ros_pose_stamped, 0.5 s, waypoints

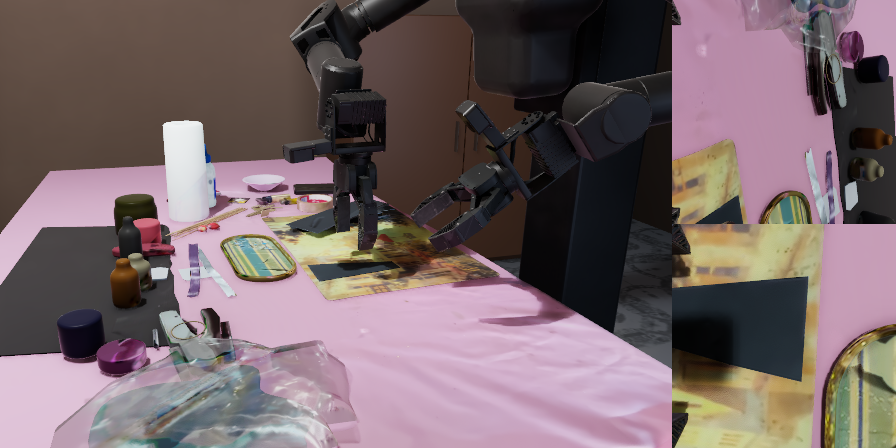R 308 38 46, 0 -1 -100, 9 -100 1, 98. L 268 220 112, 80 -14 -59, -17 -99 1, 108. Camera 619 1014 407, -26 -92 -30, -96 27 0
right_pose: {position: {x: 0.3082, y: 0.0384, z: 0.0461}, orientation: {x: 0.999, y: 0.046, z: -0.002, w: 0.005}}
right_gripper: {position: 0.0981}
left_pose: {position: {x: 0.2676, y: 0.2200, z: 0.1124}, orientation: {x: 0.888, y: -0.072, z: 0.453, w: 0.042}}
left_gripper: {position: 0.1080}

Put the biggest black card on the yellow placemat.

right_pose: {position: {x: 0.3068, y: 0.0235, z: 0.0549}, orientation: {x: 0.999, y: 0.050, z: -0.001, w: 0.000}}
right_gripper: {position: 0.1078}
